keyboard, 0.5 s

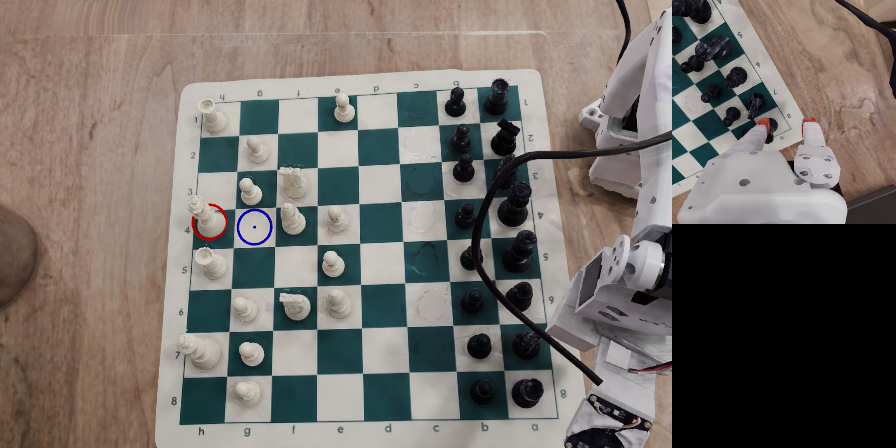R 139 466 83, -2 100 2, 88 2 -48, 28. Camera 558, -9 93 35, 100 10 0

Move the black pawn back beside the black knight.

> d9 r3 q4 z2
